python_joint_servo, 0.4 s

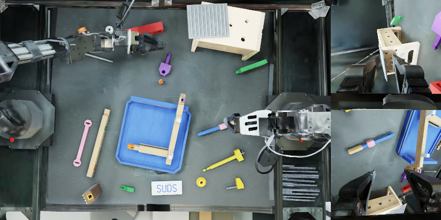R joints 1 -37 50 -1 53 -92, 3 -223 160, 1 39 -92, -8 92 39, 60. L joints 42 21 32 -130 53 69, 234 -4 135, 5 -99 -16, 12 17 -98, 23. Camera -4 -1 859, 5 -2 -100, 1 -100 2
right.servo_j([0.025, -0.652, 0.878, -0.018, 0.924, -1.611])
right.gripper.move(0.060)
left.servo_j([0.730, 0.372, 0.555, -2.268, 0.926, 1.206])
left.gripper.move(0.023)

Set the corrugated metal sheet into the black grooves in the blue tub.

left.servo_j([0.703, 0.451, 0.495, -2.429, 0.984, 1.237])
